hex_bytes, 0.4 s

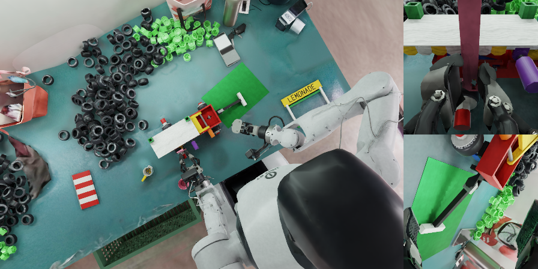R 161 1154 83, -75 62 22, -62 -78 7, 110. L -83 1164 -34, -51 0 86, 86 0 51, 15. Camera 1265, 0 100 4, 100 0 0

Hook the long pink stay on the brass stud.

80080080080080080016480280081B7E88137D9FFF
